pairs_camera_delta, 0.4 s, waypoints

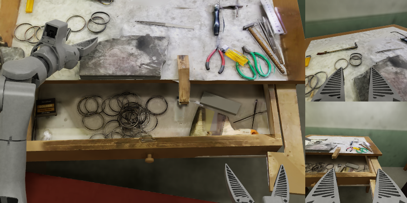R 242 163 966, 3 -63 77, 100 1 -4, 119. L -208 -191 1190, 28 -43 86, 94 32 -14, 77. Camera 1060, 0 -44 -90

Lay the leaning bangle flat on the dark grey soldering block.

L: position x=+19 y=-57 z=+43 rotation rx=-1.6 ry=+0.8 rz=+2.9 grip=+2
